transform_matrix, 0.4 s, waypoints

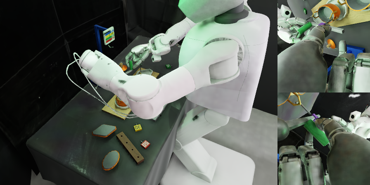R 444 29 174, 4 85 -52, -97 15 17, 16, tips -41 -83 196, -40 -108 195, -24 -79 95, -4 -82 90, 15 -87 80. L 489 172 188, -43 -46 -78, 89 -5 -46, 32, tips -47 76 196, -45 117 196, -25 78 98, -4 80 93, 15 85 83. Camera -16 879 870, 32 -66 -68, -90 -43 -2
right matrix: -0.219 -0.975 0.041 0.444 -0.501 0.148 0.852 0.029 -0.837 0.166 -0.521 0.174; gripper: 0.016; thumb: -0.041 -0.083 0.196; index: -0.040 -0.108 0.195; middle: -0.024 -0.079 0.095; ring: -0.004 -0.082 0.090; little: 0.015 -0.087 0.080
left matrix: -0.172 0.886 -0.431 0.489 0.889 -0.049 -0.455 0.172 -0.424 -0.462 -0.779 0.188; gripper: 0.032; thumb: -0.047 0.076 0.196; index: -0.045 0.117 0.196; middle: -0.025 0.078 0.098; ring: -0.004 0.080 0.093; little: 0.015 0.085 0.083

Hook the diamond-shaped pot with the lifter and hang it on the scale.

right matrix: -0.219 -0.975 0.043 0.444 -0.500 0.150 0.853 0.029 -0.837 0.166 -0.521 0.174; gripper: 0.000
left matrix: -0.026 0.910 -0.414 0.510 0.946 -0.111 -0.304 0.142 -0.323 -0.400 -0.858 0.206; gripper: 0.034; thumb: -0.046 0.076 0.196
